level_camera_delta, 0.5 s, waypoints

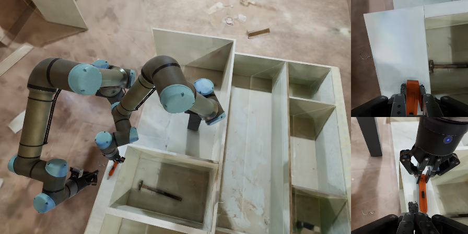R -428 1062 107, 27 86 44, 93 -10 -36, 0. L -352 1153 187, -6 98 -16, 94 0 -34, 21. Camera 1586, 0 93 38, 100 0 0

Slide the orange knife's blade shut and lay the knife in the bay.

R551577504518496506501 L500500500500500500479
